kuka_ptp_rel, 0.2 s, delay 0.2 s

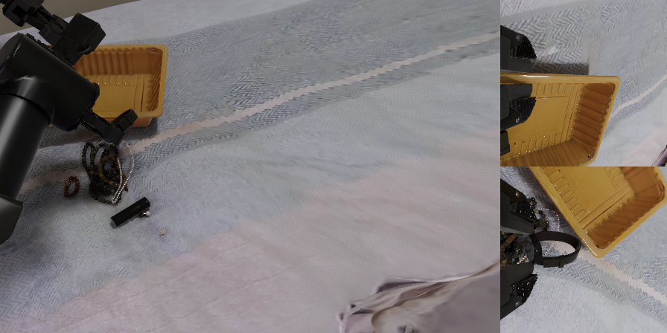R joints -55 -25 59 -94 -107 58 -60, 485 7 131, 41 25 -88, 47 -88 -3, 35. L joints -12 22 11 -107 -5 70 -56, 507 309 110, 58 -45 -69, -38 -89 26, 14. Camera 408 -733 818, 29 60 -75, 90 -44 0

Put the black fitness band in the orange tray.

R: PTP_REL {A1 -2.77, A2 3.31, A3 1.67, A4 3.85, A5 5.14, A6 0.59, A7 6.82}
R: GRIP(0.0)
L: GRIP(2.7)
